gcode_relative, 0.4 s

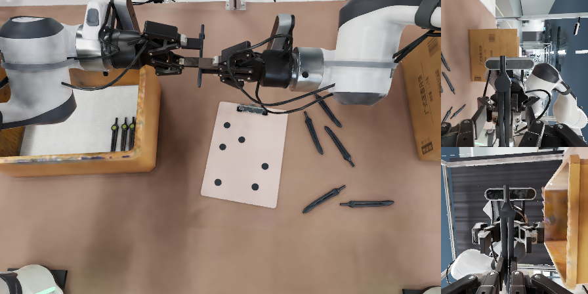R 480 50 352, -2 100 9, 0 9 -100, 12. L 505 67 357, 0 -100 -9, 1 -9 100, 55. Camera 134 -24 853, 33 7 -94, 4 -100 -6

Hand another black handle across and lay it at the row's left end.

T1 G91 G1 X-0.1 Y-0.4 Z0.3 A0.0 B0.0 C0.0 S0.0
T2 G91 G1 X-0.4 Y-0.6 Z-0.2 A0.0 B0.1 C0.1 S56.1
